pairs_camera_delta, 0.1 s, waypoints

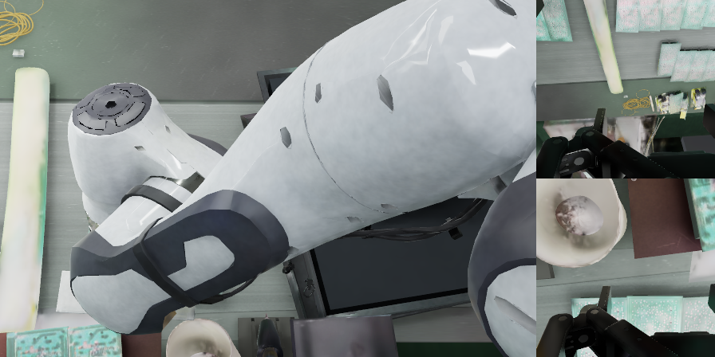R -151 149 853, -6 61 79, -100 -5 -3, 88. L -383 -43 537, -8 8 99, -100 -2 -8, 88. Camera 852, 6 -57 -82

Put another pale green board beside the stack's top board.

R: position x=-1 y=+12 z=+22 rotation rx=+0.7 ry=-0.5 rz=+0.3 | L: grip=+1
